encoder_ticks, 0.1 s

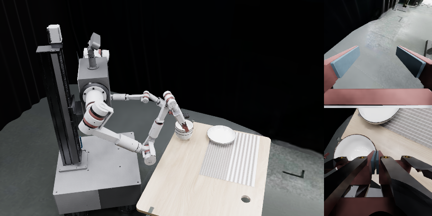R joints 143 -91 -89 -105 10 134 6, 574 -245 114, 41 15 -90, 6 -99 -13, 3. L joints -80 -87 101 -103 12 45 -17, 641 409 -222, 75 1 -66, 1 -100 -1, 78. Torso joints 301. Base. Camera 179 -1733 1318, 13 81 -56, 99 -16 0
3680,1015,1039,852,2159,3572,2116,3,1141,1059,3203,876,2190,2563,1852,78,301,0,0,2048

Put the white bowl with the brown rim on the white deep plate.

3689,1015,1039,854,2159,3581,2117,0,1141,1059,3203,876,2190,2563,1852,78,301,0,0,2048
